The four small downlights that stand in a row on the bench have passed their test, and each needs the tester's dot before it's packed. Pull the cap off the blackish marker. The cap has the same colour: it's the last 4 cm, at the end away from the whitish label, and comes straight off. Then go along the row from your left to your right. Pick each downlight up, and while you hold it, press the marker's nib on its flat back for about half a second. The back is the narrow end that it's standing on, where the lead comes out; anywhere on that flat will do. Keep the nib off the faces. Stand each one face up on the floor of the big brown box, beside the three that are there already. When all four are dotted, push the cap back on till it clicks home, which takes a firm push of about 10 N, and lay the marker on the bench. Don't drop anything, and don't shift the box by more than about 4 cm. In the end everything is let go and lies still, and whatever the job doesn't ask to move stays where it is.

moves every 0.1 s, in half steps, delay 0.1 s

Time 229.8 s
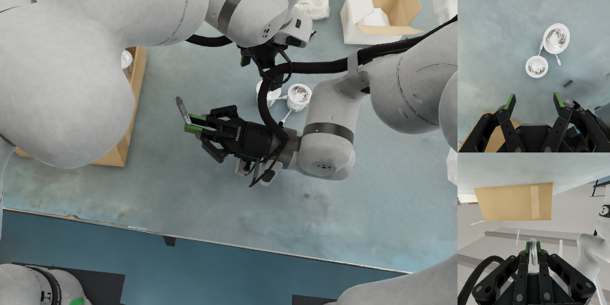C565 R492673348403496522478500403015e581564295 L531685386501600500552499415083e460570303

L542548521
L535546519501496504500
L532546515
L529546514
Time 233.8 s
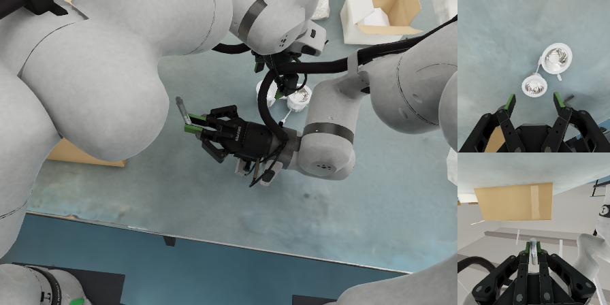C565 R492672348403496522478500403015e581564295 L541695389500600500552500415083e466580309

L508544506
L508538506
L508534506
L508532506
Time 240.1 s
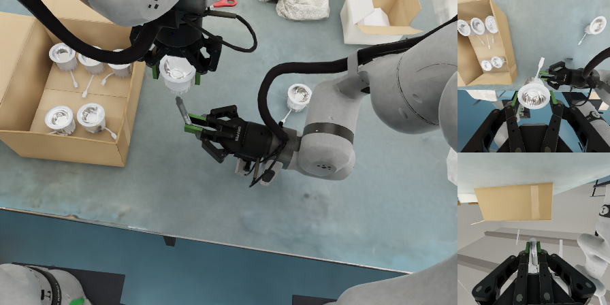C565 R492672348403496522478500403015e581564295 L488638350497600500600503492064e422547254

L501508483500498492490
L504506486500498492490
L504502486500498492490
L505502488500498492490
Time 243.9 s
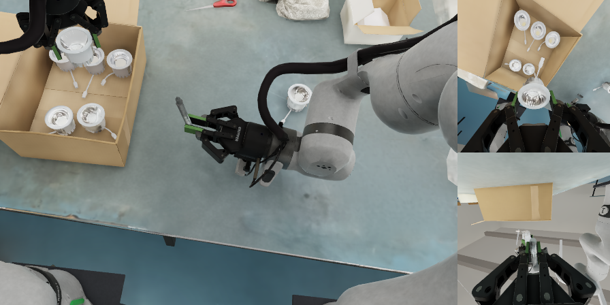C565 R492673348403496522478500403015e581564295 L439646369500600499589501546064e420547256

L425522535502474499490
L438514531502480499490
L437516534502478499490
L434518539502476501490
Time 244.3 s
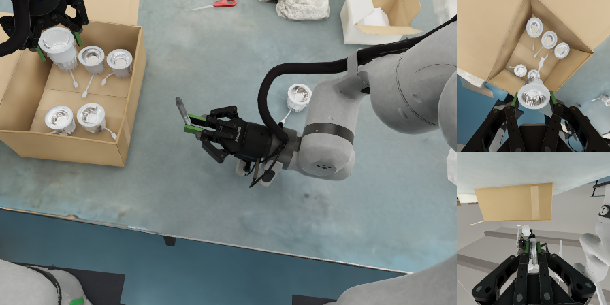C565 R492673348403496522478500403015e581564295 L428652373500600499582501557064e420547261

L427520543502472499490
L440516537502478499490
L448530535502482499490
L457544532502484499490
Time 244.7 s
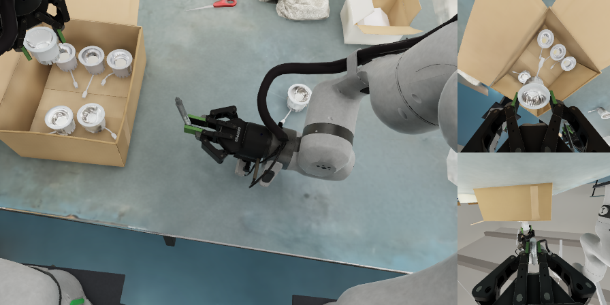C565 R491673348403496522478500402015e581564295 L418657377499600499575501566064e421547266

L465550529501486498490
L478564523501490498490
L491574517501492496490
L501562510501496496490
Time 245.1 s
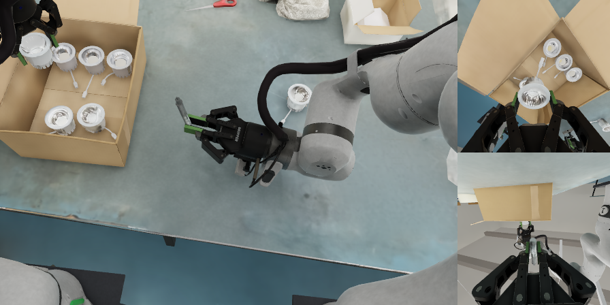C565 R491673348403496522478500402015e581564295 L411666381498600500571502570064e421548274

L506568505500496494490
L509572501502498493490
L509574501502498493490
L508574500502500493490
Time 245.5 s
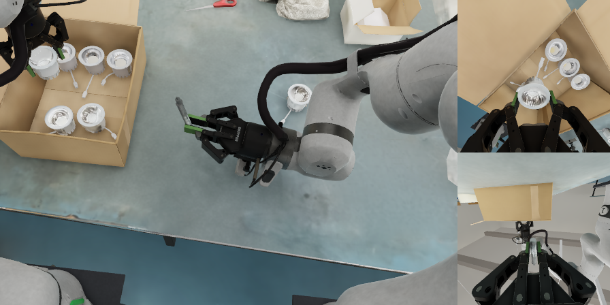C565 R491673348403496522478500402015e581564295 L411676382497600499570503572064e423550281

L508566500502502493490
L511560501502502493490
L511552503502502493490
L513546502502504493490
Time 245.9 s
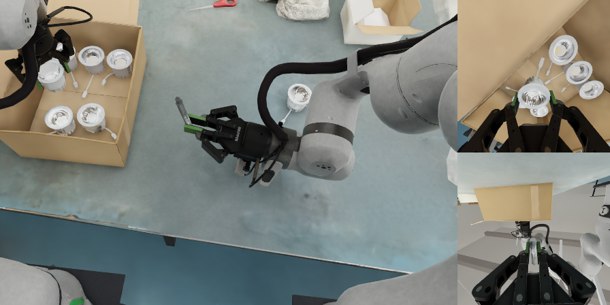C565 R491673348403496522478500403015e581564295 L411689381497600499569503573064e425553289

L511540503502504493490
L511536501502504493490
L509520501502502493490
L508516500504502493490
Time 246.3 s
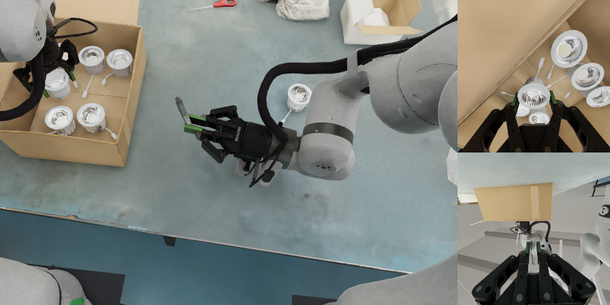C565 R491673348403496522478500403015e581564295 L412697381497600498569503572064e426555294

L508512498504502493490
L510508497504502493490
L509508495502502493490
L509508495502502493490
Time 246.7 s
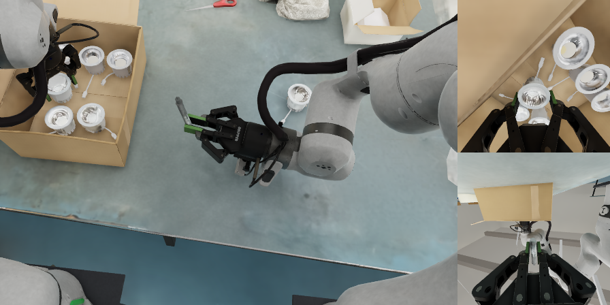C565 R491673348403496522478500403015e581564295 L412700381497600499569503572064e427556296

L509508495502502493490
L507508496502502493490
L507510496502502493490
L507506496502504493490
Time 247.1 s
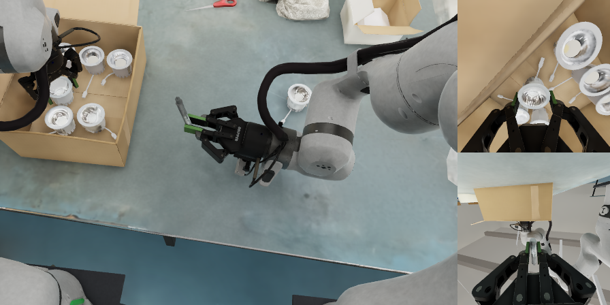C565 R491673348403496522478500403015e581564295 L412703380497600498569503572064e427557298

L508500498504504493490
L508496500504502493490
L508494500504502493490
L508494500505502494490
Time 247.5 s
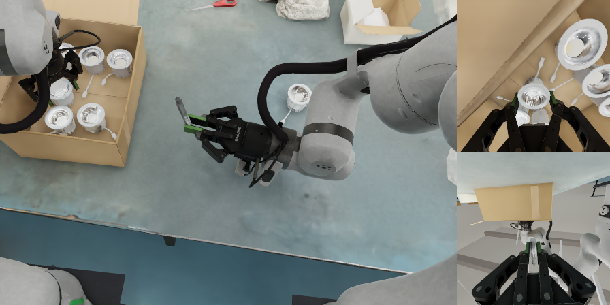C565 R491673348403496522478500403015e581564295 L412704380497600498569503572064e427557298

L508494500503502495490
L508494500503502495490
L508494500503502495490
L508494500503502495490
L508492500503502495515
L508490500503502495515
L508488500503502495515
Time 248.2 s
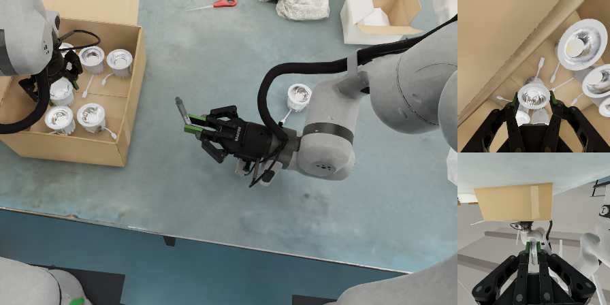C565 R491673348403496522478500403015e581564295 L412704380497600498569503572067e427557298

L508488498503502495508
L507466496503502495500
L505442496502502493500
L505396496502502493500
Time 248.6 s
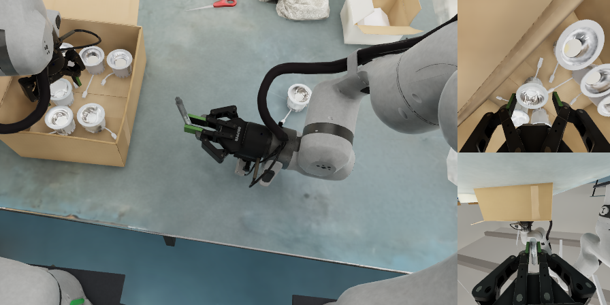C565 R491673348403496522478500403015e581564295 L412703381497600499569502572079e427557297

L505356490
L503326489499510496500
L500358487499510498500
L502356485498514499500
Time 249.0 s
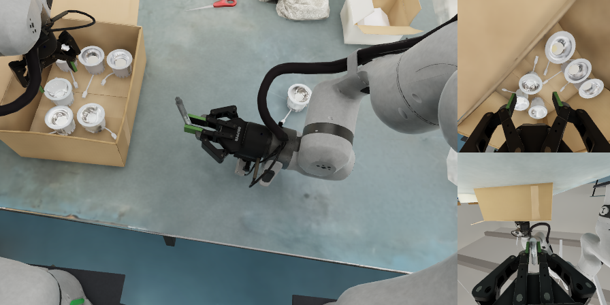C565 R491673348403496522478500403015e581564295 L413691382499600500571500571079e425553290

L530396482498522499500
L557420487496528501500
L577442491496532501500
L592464493496534501500
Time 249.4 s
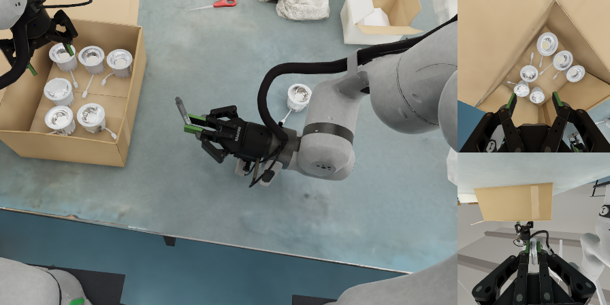C565 R491673348403496522478500403015e581564295 L417674381500600501577499563079e423549278

L594476494496534501500
L593482495496532501500
L567484494496524501500
L566484497496524501500
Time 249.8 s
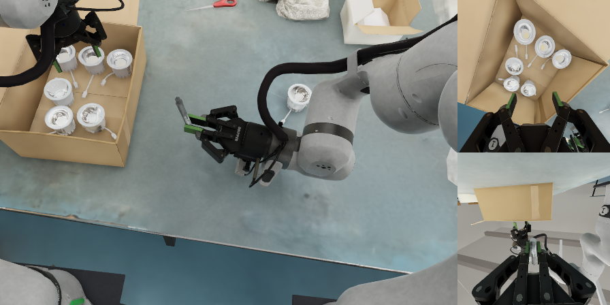C565 R491673348403496522478500403015e581564295 L432672381500600501586499551079e425549276

L571486499496526501500
L582486502496530501500
L568488502496524501500
L572490503496524501500
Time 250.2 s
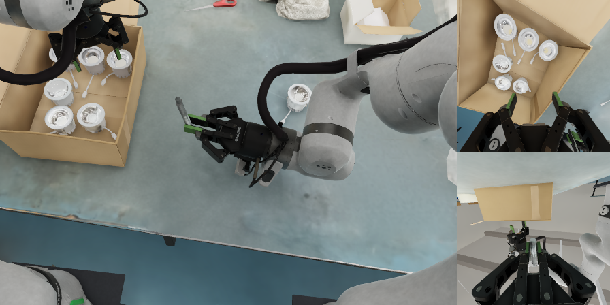C565 R491673348403496522478500403015e581564295 L443671381500600502591499541079e427549277

L576492504494526502500
L588492507494528502500
L571492506494524502500
L573494507494524502500
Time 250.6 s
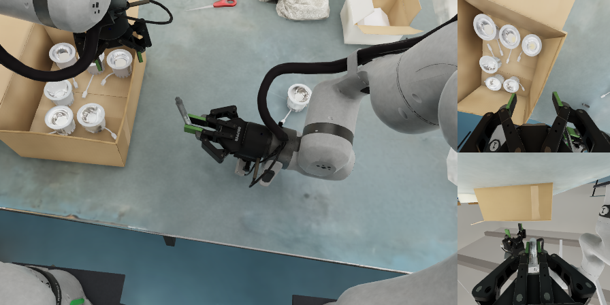C565 R491673348403496522478500403015e581564295 L455671381500600502595499531079e429549278

L575496506494526500500
L588496507496528499500
L573494505496522499500
L577496506494522500500
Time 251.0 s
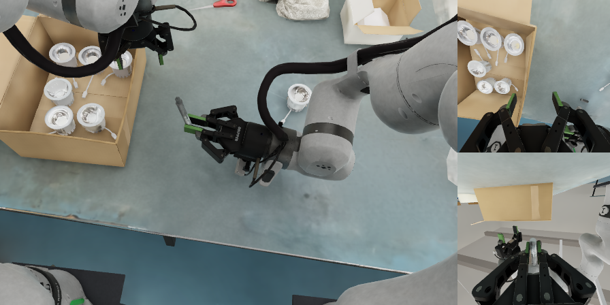C565 R491673348403496522478500403015e581564295 L466672382500600502598500519079e433550281

L581500507494524500500
L590502508494528500500
L575500506494524500500
L577504506494524500500
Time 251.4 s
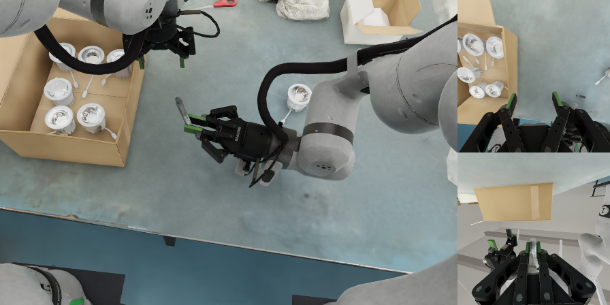C565 R491673348403496522478500403015e581564295 L478673383500600502600500508079e436552284

L580508507494526502500
L590510506494528502500
L573508505494522502500
L575510506494524502504
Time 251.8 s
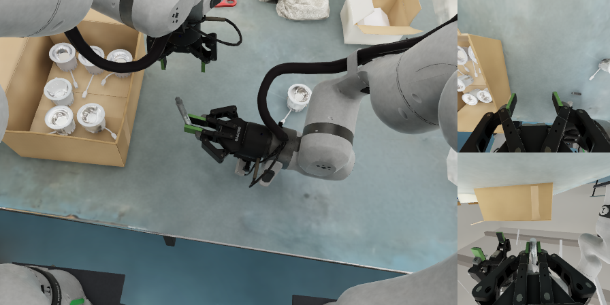C565 R491673348403496522478500403015e581564295 L490675383500600502600500497079e440554288

L576512508494526502500
L585514510496528501500
L569510508497522503500
L572512510497524503500
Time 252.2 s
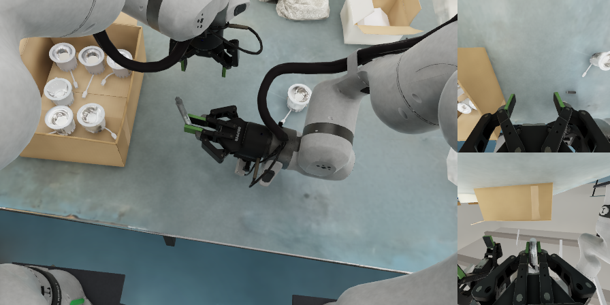C565 R491673348403496522478500403015e581564295 L501677383501600501599499486083e445557292

L576514510497526503500
L585516512497530505500
L568512511495524506500
L570514510495524506500
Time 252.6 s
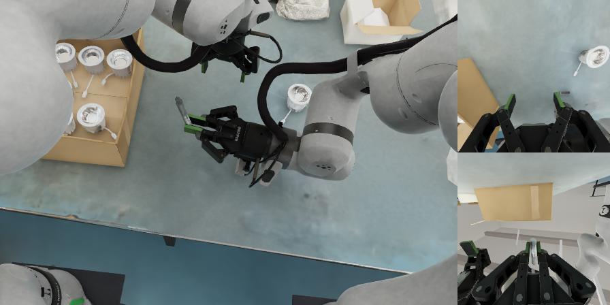C565 R491673348403496522478500403015e581564295 L511680384502600502597498477083e449560296

L575516513497526505500
L584516514497528505500
L568512511497524505500
L572514511497524505500
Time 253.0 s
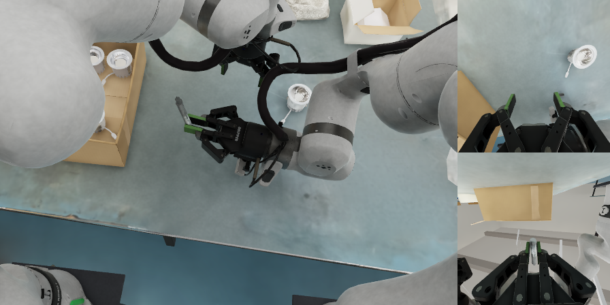C565 R491673348403496522478500403015e581564295 L524683384502600501594499465083e455565301

L575516513497526505500
L584518514497530505500
L569514513497524505500
L573516513497524505500
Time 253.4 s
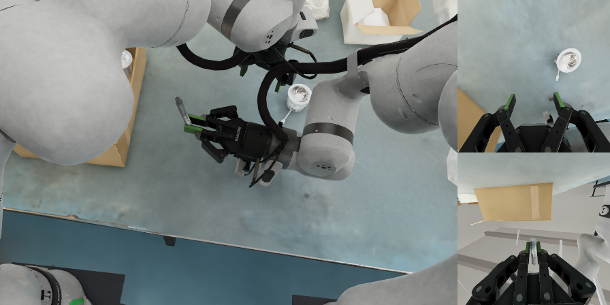C565 R491673348403496522478500403015e581564295 L534686384502600501590499456083e459570304

L576516515497526505500
L582516515497528505500
L569514513497524505500
L562514512497522505500
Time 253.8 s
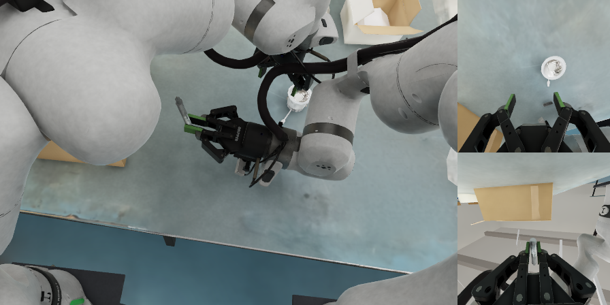C565 R491673348403496522478500403015e581564295 L547689385502600501583499445083e466578307

L554512513497520505500
L548508513497518505500
L541506512497516505500
L533504511497514505500
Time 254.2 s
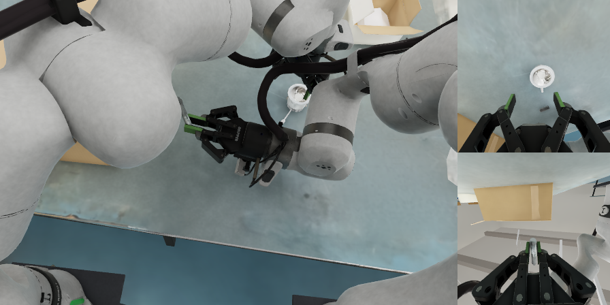C565 R491673348403496522478500403015e581564295 L555691386502600501578499438083e470585310

L526504509497512505500
L521502508499510504500
L519500507499510504500
L518500505499510504500
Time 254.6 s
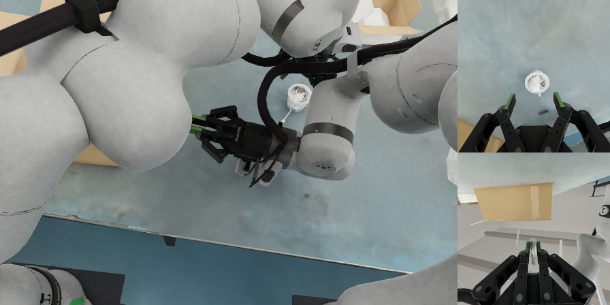C565 R491673348403496522478500403015e581564295 L560693386502600501576499435083e473589311

L516500504497510505500
L511498503497508505500
L505498503497506505500
L501496504497504505500
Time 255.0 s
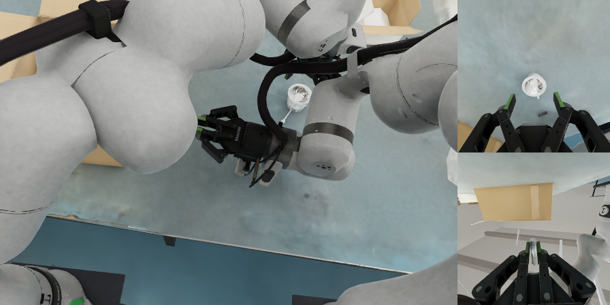C565 R491673348403496522478500403015e581564295 L562693387502600501574499433083e474592311

L497496503497504505500
L496494501497504505500
L496496501
hold
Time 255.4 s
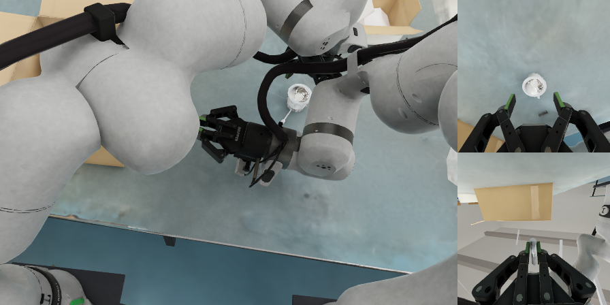C565 R491673348403496522478500403015e581564295 L562693387500600500573500432083e475593312

hold
hold
hold
hold
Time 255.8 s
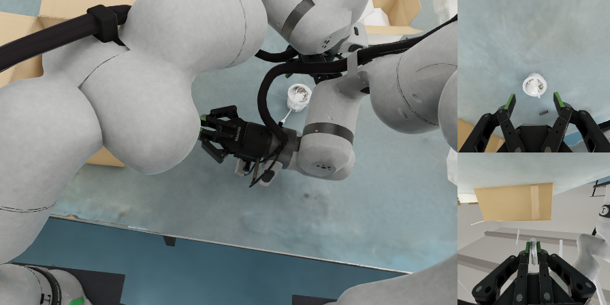C565 R491673348403496522478500403015e581564295 L562693387499600499573500432083e475594312

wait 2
L502516499
L502532501
L505546503
L507550504
L511540507
